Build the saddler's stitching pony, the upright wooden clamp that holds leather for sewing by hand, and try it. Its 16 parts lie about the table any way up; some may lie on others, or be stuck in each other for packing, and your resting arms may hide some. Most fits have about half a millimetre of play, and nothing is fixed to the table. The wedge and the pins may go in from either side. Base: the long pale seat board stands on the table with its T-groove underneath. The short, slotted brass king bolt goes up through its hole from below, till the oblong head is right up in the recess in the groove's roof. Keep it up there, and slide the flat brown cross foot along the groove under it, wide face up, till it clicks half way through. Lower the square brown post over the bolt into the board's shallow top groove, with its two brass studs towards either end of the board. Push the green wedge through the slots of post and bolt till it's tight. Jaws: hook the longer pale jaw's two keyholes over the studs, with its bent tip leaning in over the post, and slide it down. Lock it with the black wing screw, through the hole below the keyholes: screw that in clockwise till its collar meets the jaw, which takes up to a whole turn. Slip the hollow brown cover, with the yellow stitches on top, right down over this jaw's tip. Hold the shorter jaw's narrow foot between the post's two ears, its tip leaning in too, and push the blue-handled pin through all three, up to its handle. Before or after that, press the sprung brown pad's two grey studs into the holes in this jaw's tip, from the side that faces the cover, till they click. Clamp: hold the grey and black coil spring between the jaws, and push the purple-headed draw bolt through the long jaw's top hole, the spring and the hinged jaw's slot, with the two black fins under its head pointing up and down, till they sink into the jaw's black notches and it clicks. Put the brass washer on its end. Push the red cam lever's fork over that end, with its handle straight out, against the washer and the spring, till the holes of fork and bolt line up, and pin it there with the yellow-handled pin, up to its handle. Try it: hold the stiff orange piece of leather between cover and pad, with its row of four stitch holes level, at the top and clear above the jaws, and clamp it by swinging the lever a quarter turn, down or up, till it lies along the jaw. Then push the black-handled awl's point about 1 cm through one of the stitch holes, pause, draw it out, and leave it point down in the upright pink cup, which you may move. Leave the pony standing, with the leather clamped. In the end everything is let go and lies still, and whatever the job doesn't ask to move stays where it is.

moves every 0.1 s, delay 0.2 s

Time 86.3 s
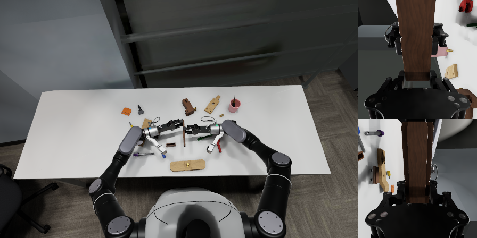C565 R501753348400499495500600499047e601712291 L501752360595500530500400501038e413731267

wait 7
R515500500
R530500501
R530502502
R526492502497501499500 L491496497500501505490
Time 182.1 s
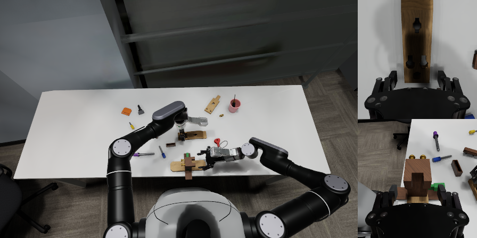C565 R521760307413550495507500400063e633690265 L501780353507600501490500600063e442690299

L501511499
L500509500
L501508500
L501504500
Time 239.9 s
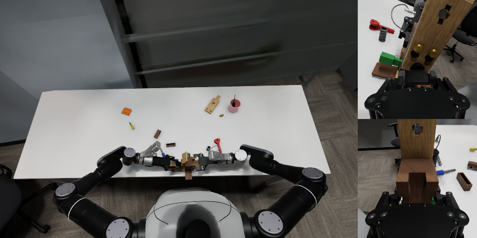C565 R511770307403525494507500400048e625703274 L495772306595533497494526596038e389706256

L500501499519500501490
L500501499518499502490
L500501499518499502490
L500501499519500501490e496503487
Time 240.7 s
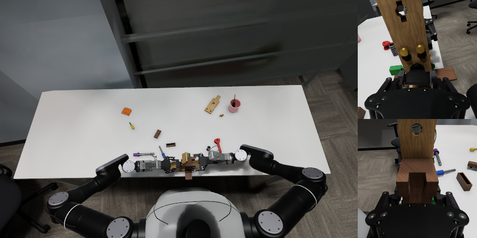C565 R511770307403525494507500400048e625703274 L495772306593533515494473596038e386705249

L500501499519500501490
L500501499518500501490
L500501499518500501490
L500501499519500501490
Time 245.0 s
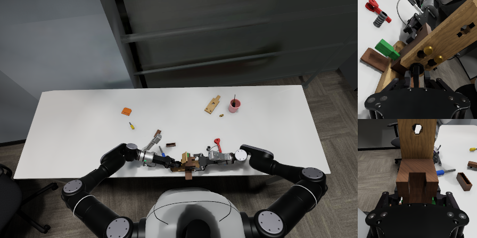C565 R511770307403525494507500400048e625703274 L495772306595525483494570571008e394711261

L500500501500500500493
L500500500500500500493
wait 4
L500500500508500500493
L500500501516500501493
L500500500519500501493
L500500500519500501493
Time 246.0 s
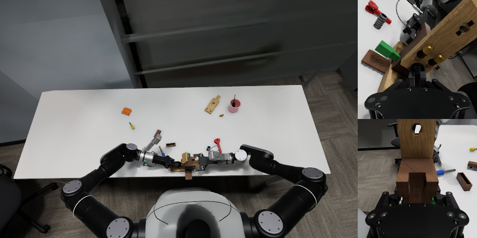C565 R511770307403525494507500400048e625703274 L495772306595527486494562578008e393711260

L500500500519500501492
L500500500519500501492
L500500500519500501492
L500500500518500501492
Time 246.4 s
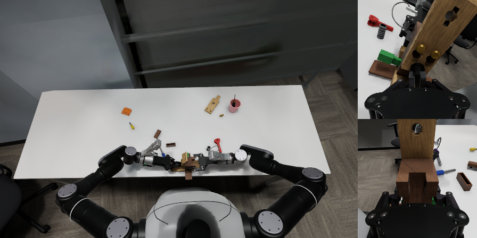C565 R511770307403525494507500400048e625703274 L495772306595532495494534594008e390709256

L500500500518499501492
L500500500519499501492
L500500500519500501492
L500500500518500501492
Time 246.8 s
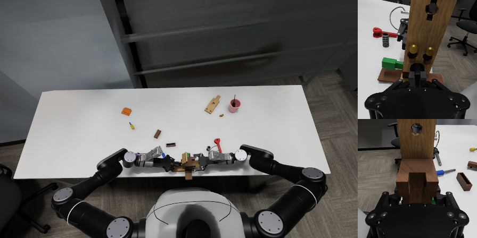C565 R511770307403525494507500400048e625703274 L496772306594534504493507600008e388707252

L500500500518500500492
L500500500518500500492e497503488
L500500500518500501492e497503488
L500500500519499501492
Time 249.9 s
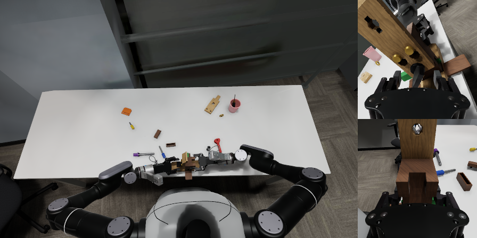C565 R511770307403525494507500400048e625703274 L496772307593529524494447585051e386708244

L500500501481500499500
L500500501481500499500
L500500500482500499500
L500501500482500499500
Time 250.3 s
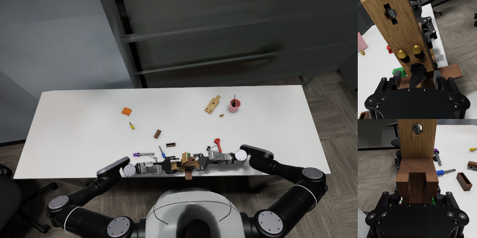C565 R511770307403525494507500400048e625703274 L496772307593533516493473596051e387708247

L500501500481500499500
L501501501481500500500
L501500501481500499500
L501499501481500499500e505508506
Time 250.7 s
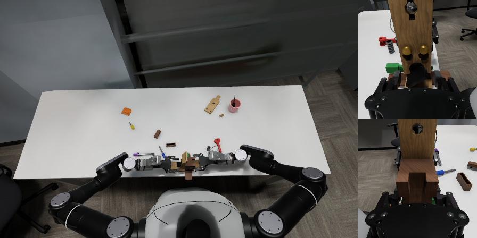C565 R511770307403525494507500400048e625703274 L496772306594534505493505600051e388709250

L500500502481500499500
L501499501481500498500
L500501501481500499500
L500500502481500499500
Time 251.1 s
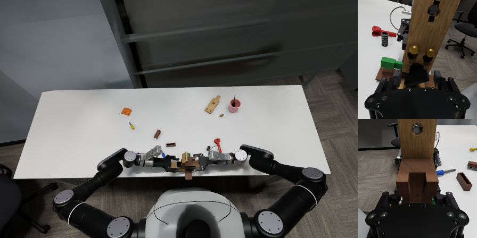C565 R511770307403525494507500400048e625703274 L496772306595532497493529595051e390711253

L501500501481500499500
L501500501481500500500
L501501500481500500500
L500500501490500499460
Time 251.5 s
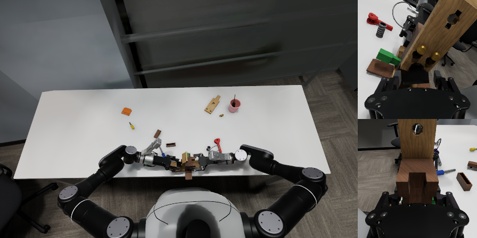C565 R511770307403525494507500400048e625703274 L496772306595528487494558581051e392712257

L500501500498500500460
L500501500500500500461
L500501500500500500463
L500501500500500500463
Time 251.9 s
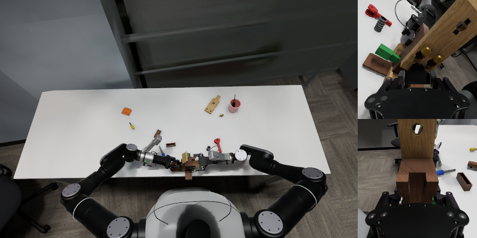C565 R511770307403525494507500400048e625703274 L496772306595527486494562578038e393713258

L500501500500500500463
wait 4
L500500500507500500490
L501500500515500501490
L501500500518500501490
L501500499518500501490
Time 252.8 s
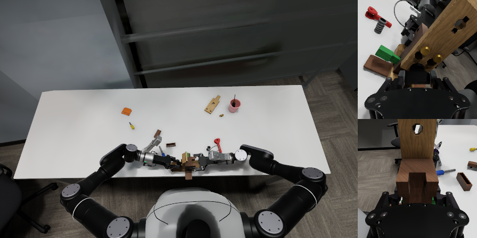C565 R511770307403525494507500400048e625703274 L496772306595529489494551586038e392712257

L501500499518499501490
L501500500518499501490
L500500500518500501490
L501500500518500501490
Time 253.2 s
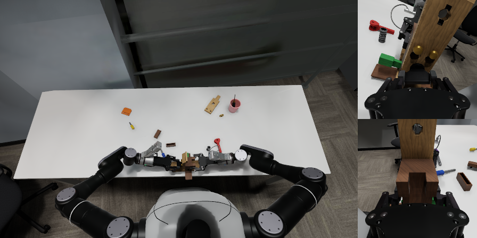C565 R511770307403525494507500400048e625703274 L496772306595532497493529595038e390711253

L501500499517500501490
L501500499517500501490
L501500499518500501490
L501501499518499501490
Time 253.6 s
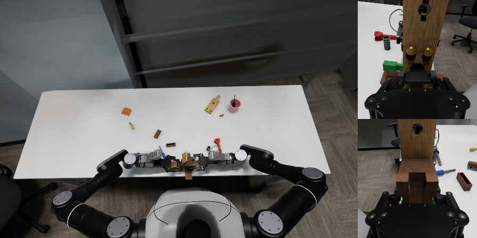C565 R511770307403525494507500400048e625703274 L496772306594534505494503600038e388709250

L501501499517499501490
L501501499517500501490
L500500500500500500490
L500500500500500500490
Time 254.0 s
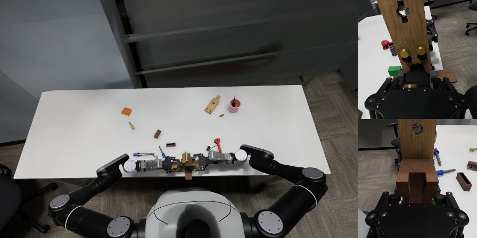C565 R511770307403525494507500400048e625703274 L496772306593533514494476597038e387709247

L500500500504501500490
L499500499
hold
hold
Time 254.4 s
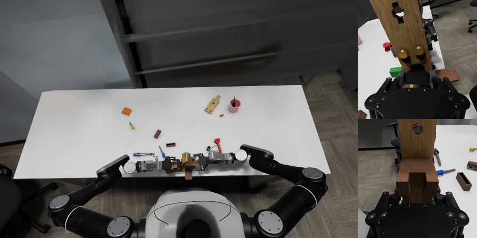C565 R511770307403525494507500400048e625703274 L496772307593533514494477597038e387709247

L500499499500500500516
L500499499500500500516
L499500499500500500515
L500499500
hold
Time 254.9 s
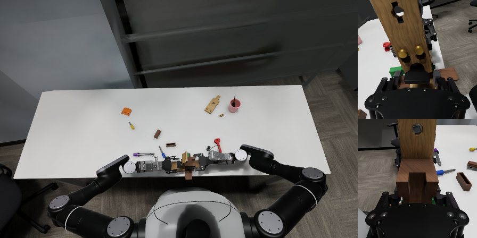C565 R511770307403525494507500400048e625703274 L496772306593533514494477597053e387709246

hold
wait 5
R500500499500500500516
R500500499500500500516
R500500500500500500514
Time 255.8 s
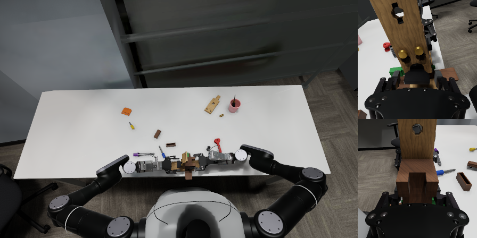C565 R511770307404526494507500400049e625703274 L496772306593533514494477597053e387709246

R499496502
R499496501
R499497501
R499498501
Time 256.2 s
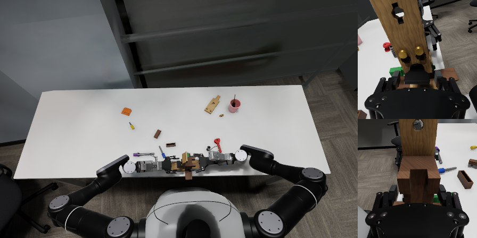C565 R511771306404526493507500400063e626703274 L496772306593533514494477597053e387709246

R499498501
hold
hold
hold
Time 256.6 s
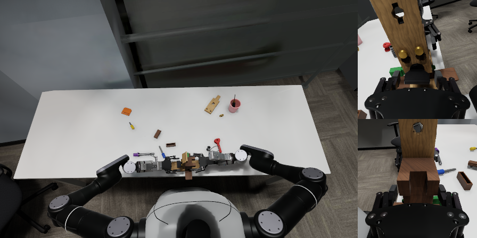C565 R511770307404526494507500400063e627701273 L496772306593533514494477597053e386707245

hold
R513489500 L488488496
R526478500 L475477491
R523471508498502501500 L474485508497498503500
R511468514496503502500 L481499525494497505500
R506469514496503502500 L487504532494497505500
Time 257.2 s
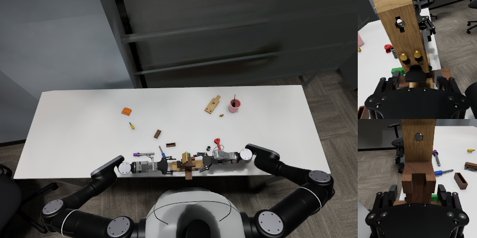C565 R518763308403525495505498400063e629698270 L489767305593535514493479598053e385705243

R504472518495504503500 L490507533494498504479
R503474522493505504500 L492510534494498503479
R503474524493505504500 L493512536495497504486
R502485515496503502500 L496508523497498503500
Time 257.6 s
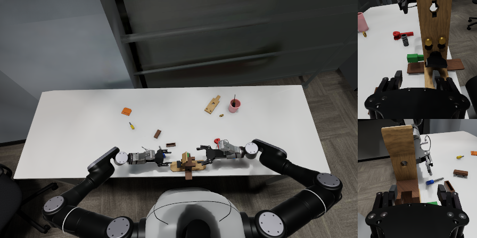C565 R519751315402520499499489401063e631694268 L484769318590541513491489599035e386705248

R502488519496503502500 L496506523496499502500
R502486526493505503500 L494511529494498503500
R502482532493506503500 L494511535494497504500
R501487533493505503500 L499512527495498503500
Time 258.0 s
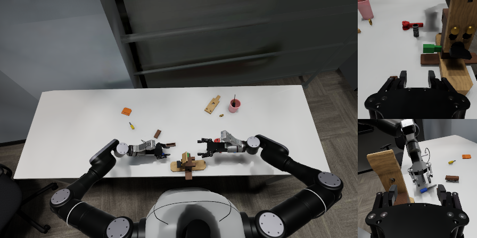C565 R520744324401516504493480402063e631694269 L481773328588546512488495599033e390708255

R501491535493505504500e492511510 L503512520497499502500e514513515
R502494535492506504500e492512510 L504514515497500502500e513513512
R502499534491507505500 L503509509
R501504530492506504500 L502504503
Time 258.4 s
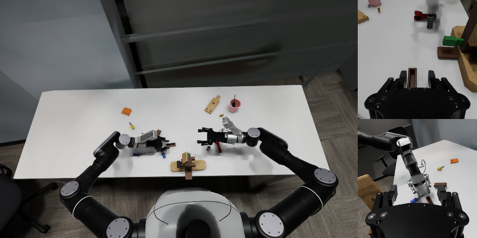C565 R520739338401511510487469406063e628696273 L481778337586550511487501599033e394711261

R501507524493505503500
R502505518495504502500
R501506513496503502500
R500507510496502502500
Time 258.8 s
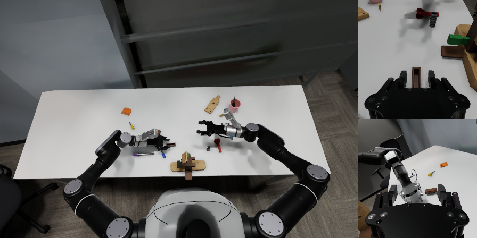C565 R520740350402508518481459411063e624699277 L481779338586550511487501599033e396713263

R500508508496502502500
R501507507497502501500
R500506506
R500505506498501501500
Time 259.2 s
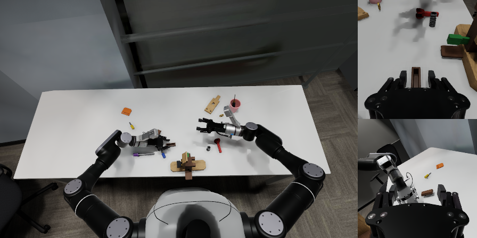C565 R520742353402506520479455413063e623701278 L481779338586550511487501599033e396713263

R500505506497501501500
R500506505497501501500
R500503502
hold
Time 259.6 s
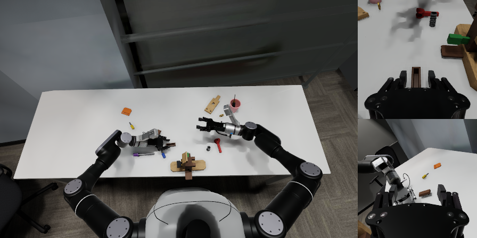C565 R520744356403506522478452415063e621702279 L481779338586550511487501599033e396713263

hold
hold
L504505501
L508510502
L509510501
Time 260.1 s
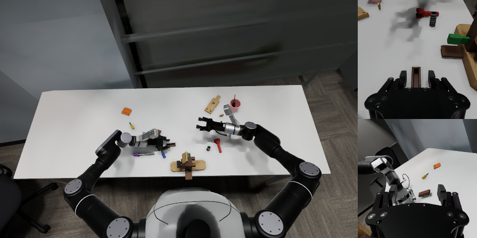C565 R520744355403506522478451415063e621703280 L482780338586551511486501599033e396713263

L507508500
L506507500
L505507499
L503504499
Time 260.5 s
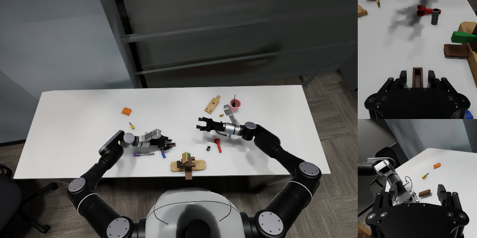C565 R520744355403506522478451415063e621703280 L485783339586551511487501599033e398715265

L503504500
L504505500
L505506499
L503504499
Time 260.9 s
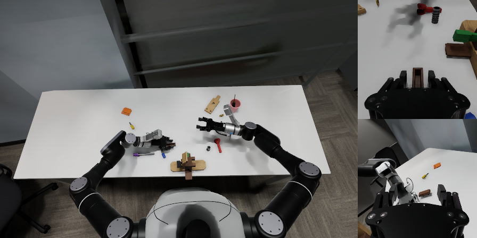C565 R520744355403506522478451415063e621703280 L486785339586550511487501599033e399716266

L502502500500500500467
L501501500500500500467
L500501499500500500479
L500501499500500500484
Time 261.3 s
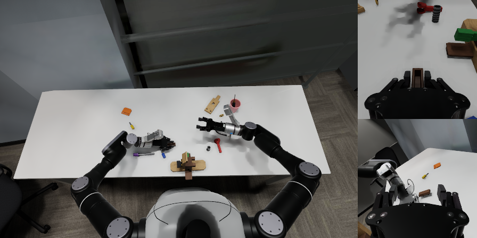C565 R520744355403506522478451415063e621703280 L487786339586550511486501599016e400716266

L500501499500500500484
L500501499500500500484
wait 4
L498486498
L496471498
L497466502
L494472504505504506490
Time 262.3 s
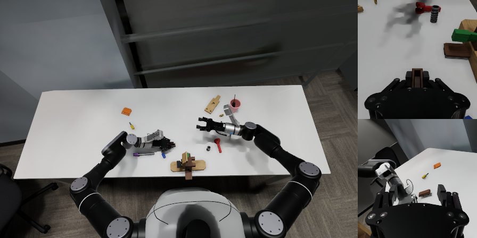C565 R520744355403506522478451415063e621703280 L486782338585551510487503599016e398714265

L491477502508509513490
L489475504510510515490
L489475504510510514490
L489476503510510514490
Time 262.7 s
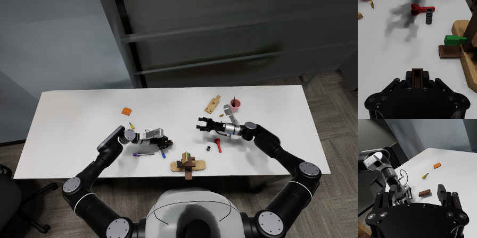C565 R520744355403506522478451415063e621703280 L482773338576565506499492600016e395707265

L490477504511510514490
L491478504511510514490
L492478504511510514490
L493479505511510514490
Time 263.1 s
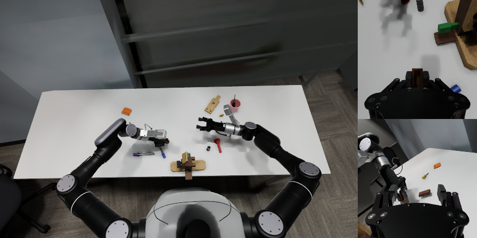C565 R520744355403506522478451415063e621703280 L477766338561579506516480597016e394700267

L494480505511510514490
L496480505511511513490
L497481505512511513490
L498482506512511513490
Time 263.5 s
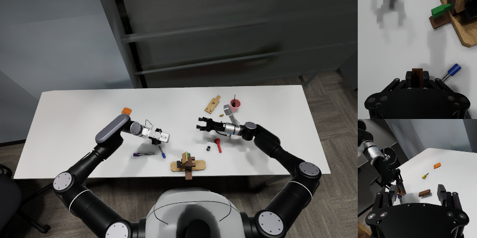C565 R520744355403506522478451415063e621703280 L474760339544589511534472590016e394694269

L499483505512511513490
L500484506512511513490
L501485505512511512490
L502485506513511512490
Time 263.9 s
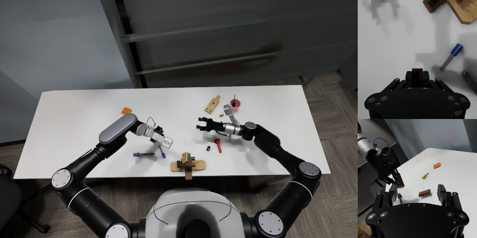C565 R520744355403506522478451415063e621703280 L472755341529594520553467578016e395689272

L502486506513511512490e504478506
L503487506513511512490e505476506
L502487507513511512490
L504488507513512511490
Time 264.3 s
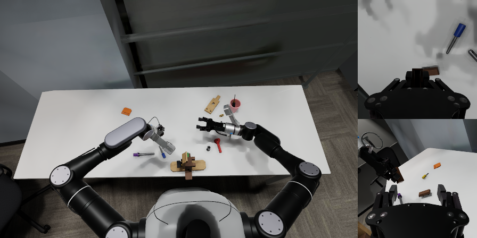C565 R520744355403506522478451415063e621703280 L472751344516593533570466563016e397683274

L505489507513512511490
L506490506513511511490
L507491506513511511490e508482506
L508492506514512511490e508481505
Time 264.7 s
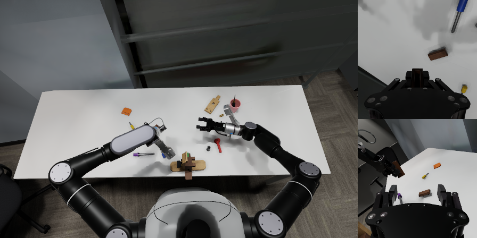C565 R520744355403506522478451415063e621703280 L473748347507588548584469545016e399678276

L507491507514512511490
L509493507513512510490
L509493507514512510490
L510495506514512509490
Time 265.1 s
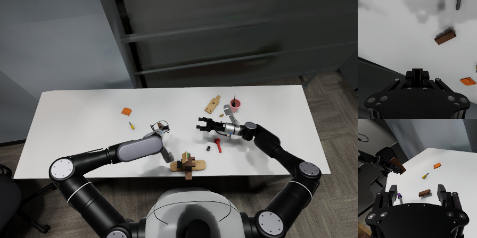C565 R520744355403506522478451415063e621703280 L475746350503577563594477524016e401674278

L511496506513512509490
L511497507513512509490e511490507
L512496507514512509490e511490508
L512497506514512509490
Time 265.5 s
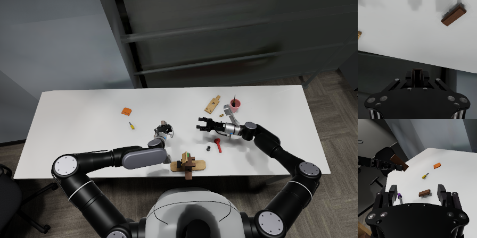C565 R520744355403506522478451415063e621703280 L479744353505564577599487504016e404672280

L513499506514512508490
L514500506514512508490
L514502505513512508490
L514502506514512508490
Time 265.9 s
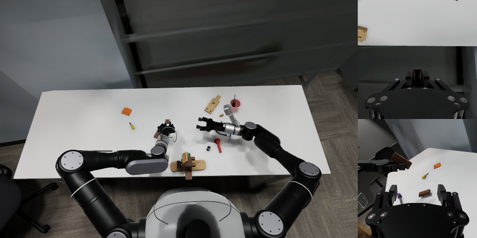C565 R520744355403506522478451415063e621703280 L484744356512548587599500486016e408672283

L513502507514512508490e502517505
L514504507514512508490e499523504
L512505507513511507490
L514506507513511507490
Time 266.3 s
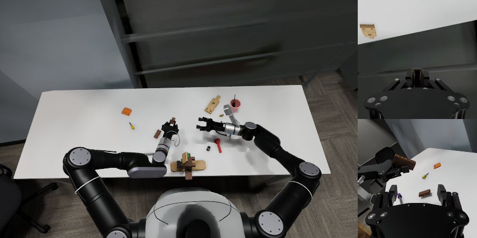C565 R520744355403506522478451415063e621703280 L489744358523533591595515471016e410675285

L516505507514512507490e501523502
L516505506514512507490e496528499
L512506507514511505490
R491500502 L512505507512510505490
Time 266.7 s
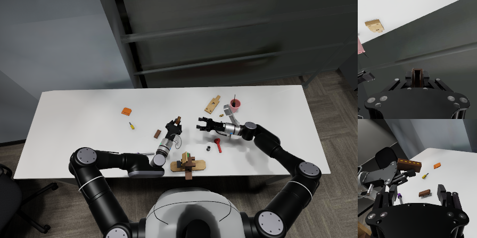C565 R520744355403506522478451415063e620703280 L496747360538516591585533459016e411684287

R484501504 L511506505510508505490e500519499
R482500504 L511503504508507503490e496522496
R487499504 L505502505505504501490
R490499504 L502499505503501501490
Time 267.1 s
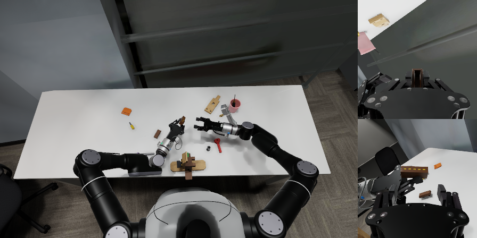C565 R515745356403506522478451416063e619704282 L501749362548508587577544454016e411691286

R492499504 L501497503e495509495
R492499504 L501497502e493510494
R492499503 L499497502
R492499503 L500496502
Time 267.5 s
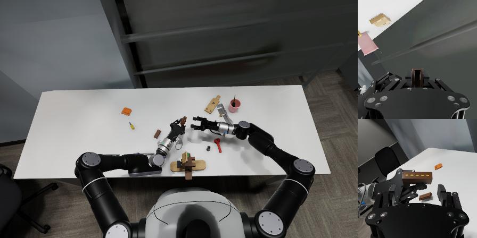C565 R512745357403506522478451416063e617704283 L501750362549507587576545454016e410694285

R493499503 L500496502
R495498503 L501497501
R498498502 L501498501e496505496
R500499502 Le496505496
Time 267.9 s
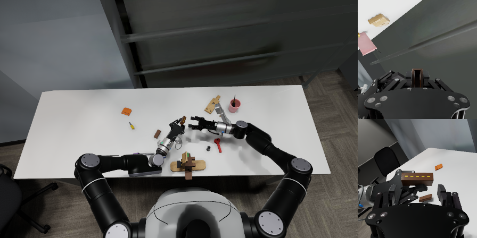C565 R509745357402506521479451415063e616705284 L501749362549506587576545454017e409695284

R500499502
hold
hold
hold
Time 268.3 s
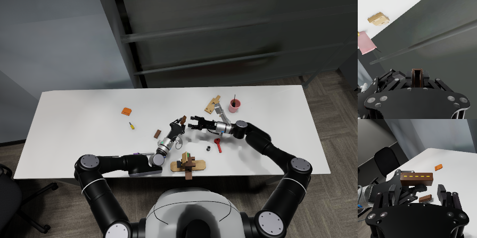C565 R509745358403506522478451415063e615705285 L501749363549506587576545454017e408696284

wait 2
R492500502
R486500504500499501500
R485499503
R490500503
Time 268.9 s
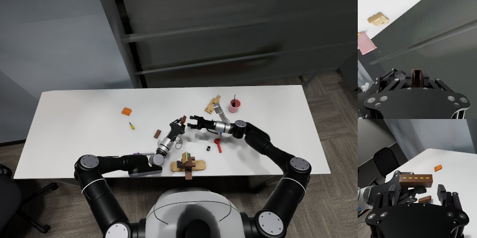C565 R506745359402505521479451415063e614706286 L501749362549506587576545454017e408696284

R491500502
R492500502
R495500501
R496501501
